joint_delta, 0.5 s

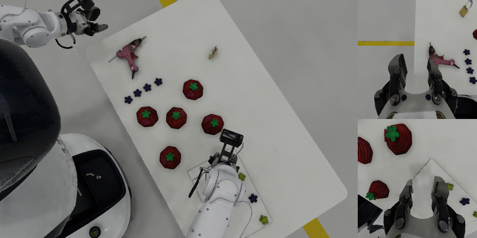R joints -40 -47 41 -89 -39 -4 61, 476 -199 76, 33 27 -91, 62 -78 0, 45. L joints 127 -30 -104 -117 29 15 -6, 356 434 152, 82 2 -58, 2 -100 0, 55. Camera 306 -177 1107, 10 17 -98, 86 -52 0

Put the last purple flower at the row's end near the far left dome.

R486557525566521415442501 L500500500500500500500501
